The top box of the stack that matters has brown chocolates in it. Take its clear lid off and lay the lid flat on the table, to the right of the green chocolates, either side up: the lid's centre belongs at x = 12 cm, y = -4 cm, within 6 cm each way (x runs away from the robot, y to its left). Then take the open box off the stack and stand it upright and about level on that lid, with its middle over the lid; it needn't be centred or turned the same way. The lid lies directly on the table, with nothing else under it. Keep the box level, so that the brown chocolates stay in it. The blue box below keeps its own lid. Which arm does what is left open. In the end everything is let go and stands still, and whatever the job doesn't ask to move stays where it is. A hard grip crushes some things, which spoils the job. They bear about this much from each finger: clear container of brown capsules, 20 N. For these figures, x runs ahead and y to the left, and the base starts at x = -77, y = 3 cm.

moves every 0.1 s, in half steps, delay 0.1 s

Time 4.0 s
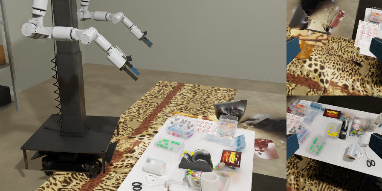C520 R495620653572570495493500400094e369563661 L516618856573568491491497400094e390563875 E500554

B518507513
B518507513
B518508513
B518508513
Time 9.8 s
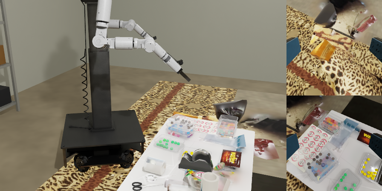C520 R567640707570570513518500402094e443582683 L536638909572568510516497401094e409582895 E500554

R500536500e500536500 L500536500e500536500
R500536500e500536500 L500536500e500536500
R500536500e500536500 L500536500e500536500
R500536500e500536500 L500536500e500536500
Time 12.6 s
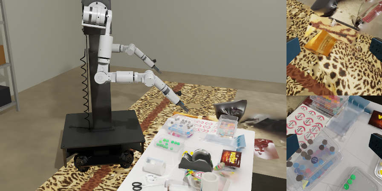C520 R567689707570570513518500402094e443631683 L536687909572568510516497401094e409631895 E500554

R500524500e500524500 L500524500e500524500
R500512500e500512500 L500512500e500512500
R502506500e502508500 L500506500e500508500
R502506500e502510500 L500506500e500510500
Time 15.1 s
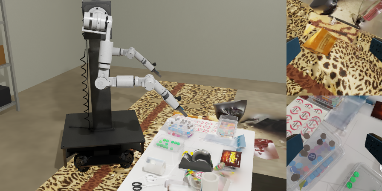C520 R566696708567573510513502401077e445638687 L536693909573568510516497401094e409638895 E500554

R485514520508530528462
R482522523509534532475
R482526523509534534489
R484526522510536536500
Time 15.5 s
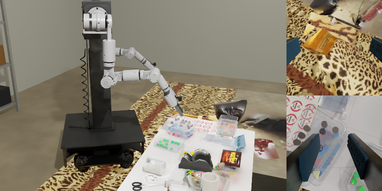C520 R562700711551586501489507401035e454636705 L536693909573568510516497401094e409638895 E500554

R487528518510538536500
R491524515508536536500
R494520511508536536500
R499516508509534532500
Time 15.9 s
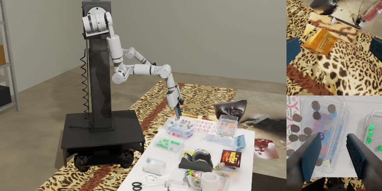C520 R559706714525597496460507409033e471628717 L536693909573568510516497401094e409638895 E500554

R499514508509530530500e585458490
R499510504508526526500e574462482
R500506498505522521500
R502502500502512511500
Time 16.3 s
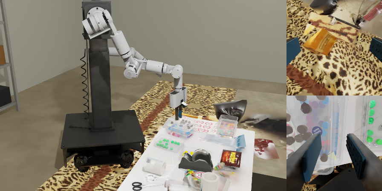C520 R558710716503600499440501420033e487620717 L536693909573568510516497401094e409638895 E500554

hold
hold
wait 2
R498516500
R498530500
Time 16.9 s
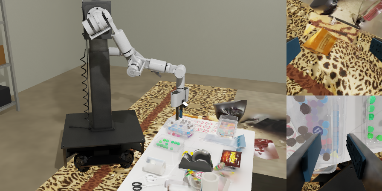C520 R559710716500600500437500422033e492617716 L536693909573568510516497401094e409638895 E500554

R498532500
R500530500500498500500
R500524500
R502518500
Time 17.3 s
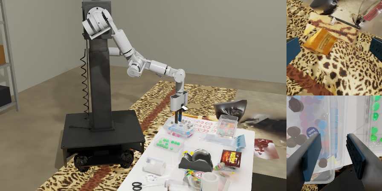C520 R558716716500600500438500421033e492617715 L536693909573568510516497401094e409638895 E500554

R500510500
hold
hold
hold
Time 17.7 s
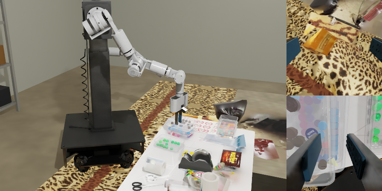C520 R558718716500600500438500421033e493616714 L536693909573568510516497401094e409638895 E500554

hold
R500502500500500500474
R500502500500500500474
R500500500500500500484
hold
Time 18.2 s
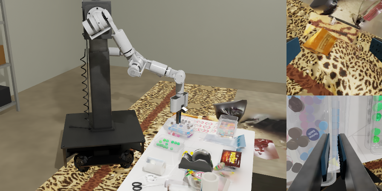C520 R558718716500600500438500421009e493616714 L536693909573568510516497401094e409638895 E500554

hold
hold
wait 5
R500494500
R502484500
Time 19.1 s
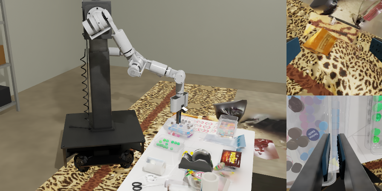C520 R558717716500600500438500422009e493616714 L536693909573568510516497401094e409638895 E500554

R500476500
R500472500
R500472500
R500472500
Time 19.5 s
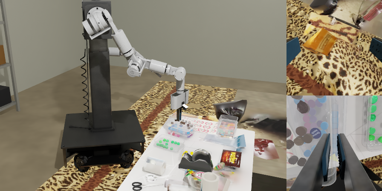C520 R559712715500600500438500422009e492617715 L536693909573568510516497401094e409638895 E500554

R500486500
hold
hold
hold
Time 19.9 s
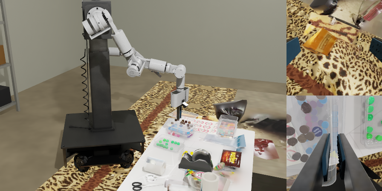C520 R559709715500600500438500422009e491617716 L536693909573568510516497401094e409638895 E500554

hold
R492500487
R484498473498498498500
R470498450498496500500
R458498434
R448496412500498500500
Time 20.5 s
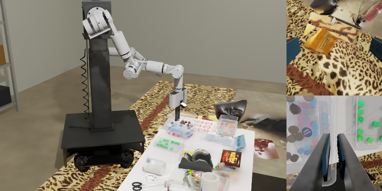C520 R554708708501600499440500420009e486622713 L536693909573568510517497401094e409638895 E500554

R438496396
R434500387500498500500
R432502385500496500500
R432506385500496502500
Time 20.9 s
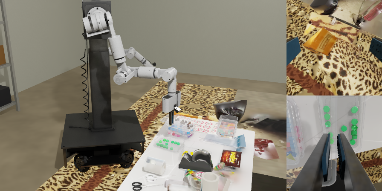C520 R542707687501600500442500418009e476630703 L535693910573568510517497401094e408638895 E500554

R434510385500496502500
R438516390
R441522397500498500500
R447534408500496500500
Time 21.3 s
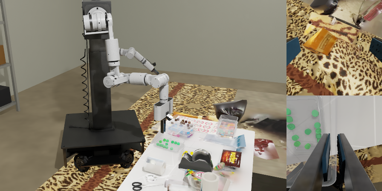C520 R529709663500600500445500417009e466635689 L535693910573568510517497401094e408638895 E500554

R451544417
R464558437500498500500
R475568455
R486570475500498500500
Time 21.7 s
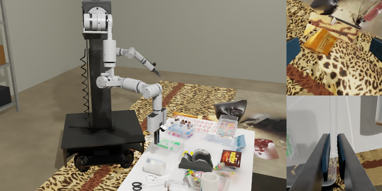C520 R520720647501600500446500416009e460636680 L536693909573568510517497401094e409638895 E500554

R494568487
R499560494
R500554498
R502544500
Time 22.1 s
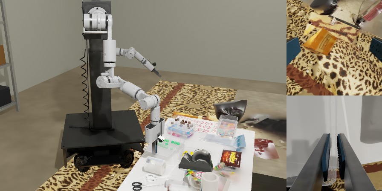C520 R518733645500600500447500415009e461635678 L536693909573568510516497401094e409638895 E500554

R502536500
R502528500
R502520500
R502510498
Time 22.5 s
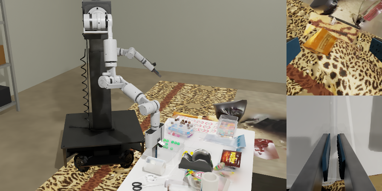C520 R518740645500600500447500415009e463635678 L536693909573568510516497401094e409638895 E500554

hold
hold
hold
R500502500500500500520
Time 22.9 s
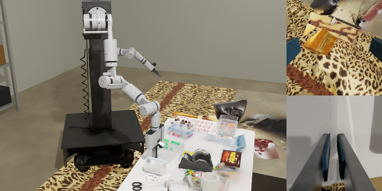C520 R518741645500600500447500415009e464634678 L536693909573568510516497401094e409638895 E500554

R500502500500500500520
R500502500500500500512
hold
hold
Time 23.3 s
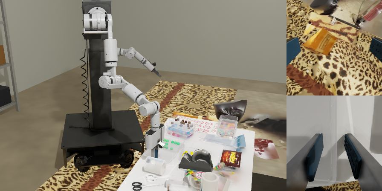C520 R518741645500600500447500415028e464634678 L536693909573568510516497401094e409638895 E500554

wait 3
R500486502
R502472502
R504454511
R507440519
R519428542502500498500
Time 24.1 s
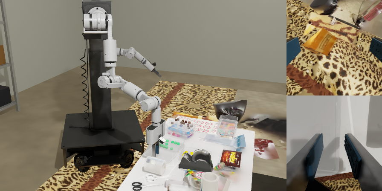C520 R520733646501600500447500415028e462635680 L536693909573568510516497401094e409638895 E500554

R529420560505502495500
R537428581509504493500
R543436594511504494500
R547448605512504492500
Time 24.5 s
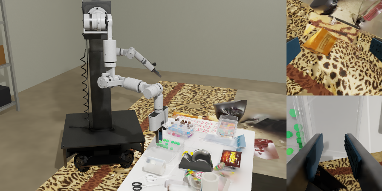C520 R525717660504600504445506416028e461636687 L536693909573568510516497401094e409638895 E500554

R549456609514504490500
R548466615516504490500
R548472615514504490500
R549482618514504490500
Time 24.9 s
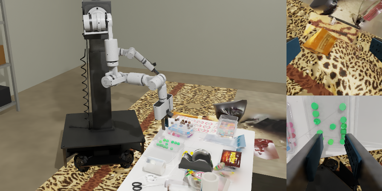C520 R536708683511598514443518420028e465635698 L536693909573568510516497401094e409638895 E500554

R554488616514504490500
R554498602513504492500
R554506588513504492500
R550516563512504492500
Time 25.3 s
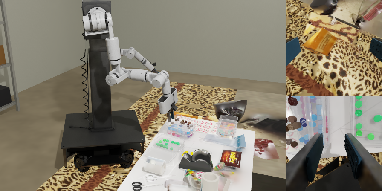C520 R547707706518596523442529424028e468632709 L536693909573568510516497401094e409638895 E500554

R547524544509502493500
R535522522507502495500
R525516508505502497500e511500486
R514510502
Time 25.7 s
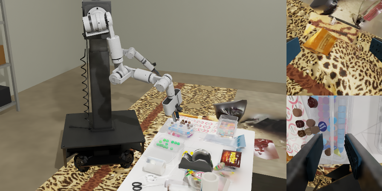C520 R555711714523593529443537427028e472630712 L536693909573568510516497401094e409638895 E500554

R504502501
hold
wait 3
R504512503
R507520505
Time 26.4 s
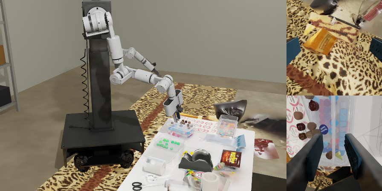C520 R556712714523593529442537427028e473630710 L536693909573568510516497401094e409638895 E500554

R509528506
R511532506
R509530506
R509524506
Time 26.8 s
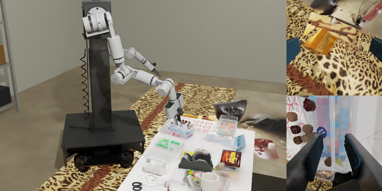C520 R558718716523593529442537427028e475630709 L536693909573568510516497401094e409638895 E500554

R508518503
R506514503
R502508500
hold
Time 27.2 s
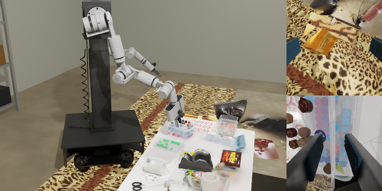C520 R559721716523593529442537427028e477629709 L536693909573568510516497401094e409638895 E500554

hold
hold
R500502500500502500478
R500502500500502500478
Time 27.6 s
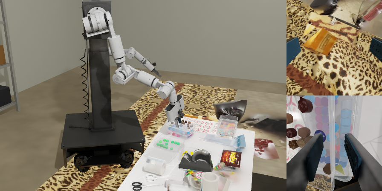C520 R559721716523593529442537427023e477629709 L536693909573568510516497401094e409638895 E500554

R500502500500500500488
hold
hold
hold
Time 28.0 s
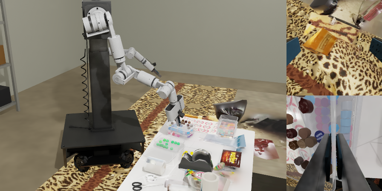C520 R559721716523593529442537427005e477629709 L536693909573568510516497401094e409638895 E500554

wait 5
R500492502
R500482502
R500474500
R500468500
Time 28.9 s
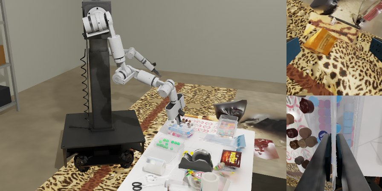C520 R560718716524593529442537427005e476629709 L536693909573568510516497401094e409638895 E500554

R500470500500502498500
R500474502
R498488502
hold
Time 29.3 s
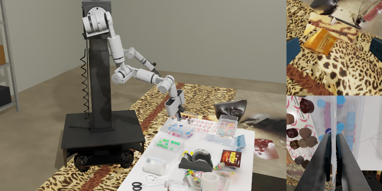C520 R560712716525592529442538428005e475629711 L536693909573568510516497401094e409638895 E500554

hold
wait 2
R494500489502498500500
R488500478
R477500458500498500500
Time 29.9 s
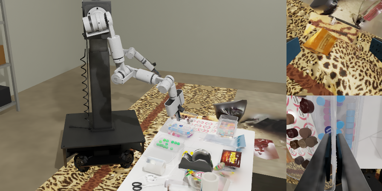C520 R559712716524592530443538428005e474630710 L536693909573568510516497401094e409638895 E500554

R471500446
R459500430500496502500
R453498417
R447500406500496500500
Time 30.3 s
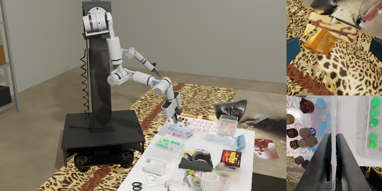C520 R552712703523592530444538426005e470633703 L535693910573568510517497401094e408638895 E500554

R445500403
R444502401500496500500
R444502401500494500500
R446504401
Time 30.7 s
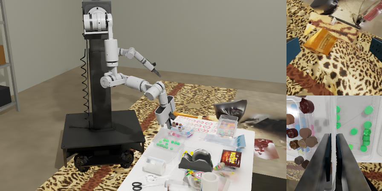C520 R541711683522592531447538424005e464636691 L535693910573568510517497401094e408638895 E500554

R445506403500496502500
R443512403
R446516401500496500500
R450526410
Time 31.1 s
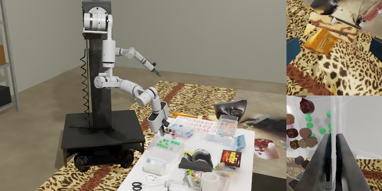C520 R529713662520593532449538423005e458636677 L535693910573568510517497401094e408638895 E500554

R455532417498498500500e471488430
R465546441e481488444
R476558459
R489556482
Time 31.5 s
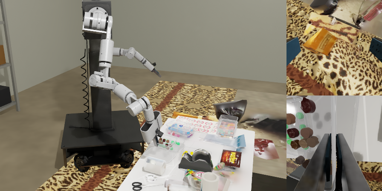C520 R520722647520593532450537422005e454634666 L536693909573568510516497401094e409638895 E500554

R499548492
R502536498
R502526500
R502514500
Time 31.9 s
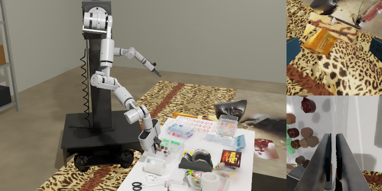C520 R518731645520593532450537422005e456633664 L536693909573568510516497401094e409638895 E500554

hold
hold
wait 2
R500508500
R498518502500498500500
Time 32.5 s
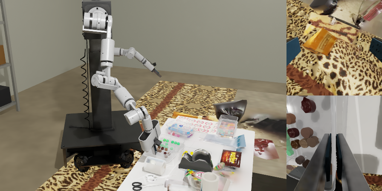C520 R518732645520593532450537422005e457633664 L536693909573568510516497401094e409638895 E500554

R498520502
R500518502
R500516502
R500514502
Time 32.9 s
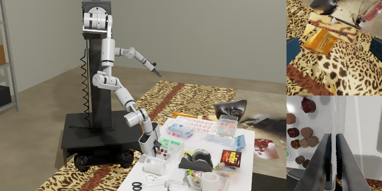C520 R518736646519593532451537421005e459632664 L536693909573568510516497401094e409638895 E500554

R500508500
hold
hold
hold
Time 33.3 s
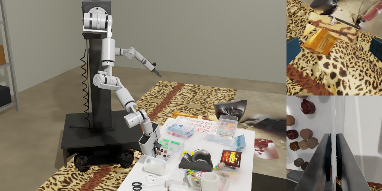C520 R518737646520593532451538422005e460632664 L536693909573568510516497401094e409638895 E500554

R500500500500500502540
R500500500500500502540
R500502500500500500540
R500502500500500500540
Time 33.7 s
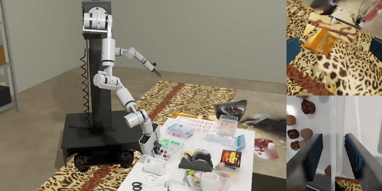C520 R518737646519593532451537421035e460632664 L536693909573568510516497401094e409638895 E500554

R500500500500500500528
R500500500500500500514
hold
hold
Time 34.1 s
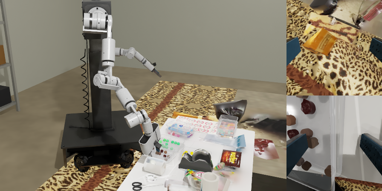C520 R518737646519593532451537421070e460632664 L536693909573568510516497401094e409638895 E500554

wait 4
R498492498
R495482493
R496468489
R500458486
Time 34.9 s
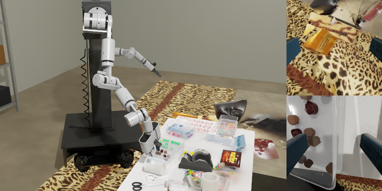C520 R518734645519593532451537421070e458632663 L536693909573568510516497401094e409638895 E500554

R509446483498500502500
R517436483493500503500
R529436485491500505500
R536442488491500507500e519490483
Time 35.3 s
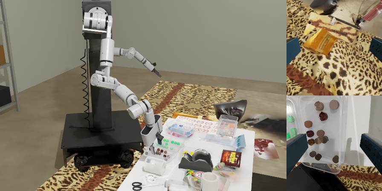C520 R521722642518594529450534421070e457632662 L536693909573568510516497401094e409638895 E500554

R534458489491498505500e519490485
R523474494491498505500
R512488498
R504498499
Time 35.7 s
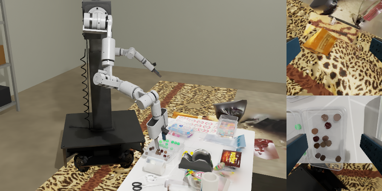C520 R527714640514596523449527419070e460630660 L536693909573568510516497401094e409638895 E500554

hold
hold
hold
hold
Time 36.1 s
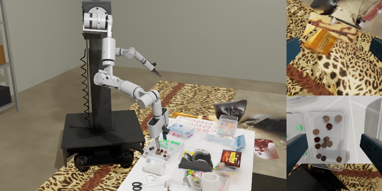C520 R527713640514596523449527418070e460630660 L536693909573568510516497401094e409638895 E500554

hold
hold
hold
hold
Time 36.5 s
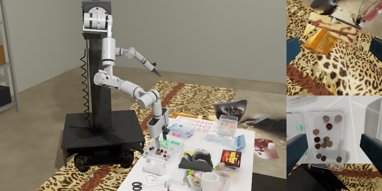C520 R527713640514596523449527418070e460630660 L536693909573568510516497401094e409638895 E500554

hold
hold
hold
hold
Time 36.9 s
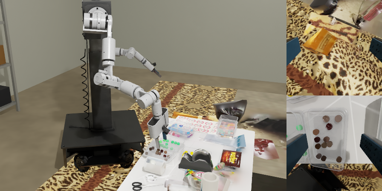C520 R527713640514596523449527418070e460630660 L536693909573568510516497401094e409638895 E500554

done
